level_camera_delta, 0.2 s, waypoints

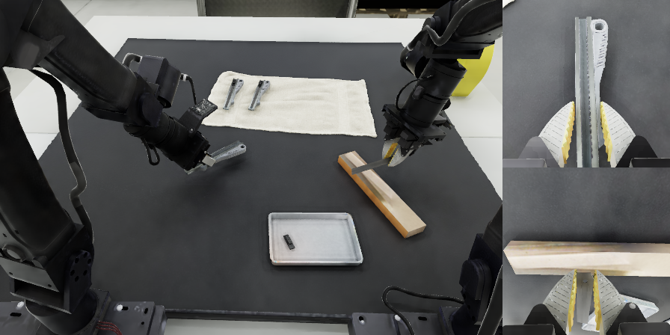R 272 440 491, -23 97 -8, 40 2 -92, 13. L -91 461 515, 44 81 39, 69 -2 -72, 22. Camera 509, 0 69 73, 100 0 0

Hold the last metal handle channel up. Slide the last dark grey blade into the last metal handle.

R466488540499519500494 L556472510507548493478
